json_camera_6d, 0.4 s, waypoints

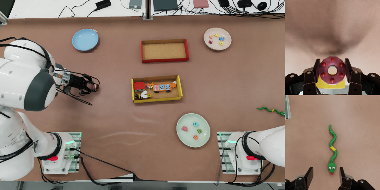R 892 99 835, -44 18 88, 28 -90 33, 56. L -319 -48 988, 68 25 69, 1 -95 32, 47. Camera 938, -2 -33 -94
{"right": {"position": [0.892, 0.099, 0.835], "rotation": [-0.851, -0.393, -0.348, 0.283, -0.902, 0.326], "gripper": 0.056}, "left": {"position": [-0.319, -0.048, 0.988], "rotation": [-0.733, 0.211, 0.647, 0.014, -0.946, 0.325], "gripper": 0.047}}

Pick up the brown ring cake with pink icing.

{"right": {"position": [0.896, 0.095, 0.836], "rotation": [-0.859, -0.378, -0.346, 0.275, -0.909, 0.312], "gripper": 0.056}, "left": {"position": [-0.317, -0.047, 0.985], "rotation": [-0.728, 0.215, 0.651, 0.012, -0.946, 0.325], "gripper": 0.008}}
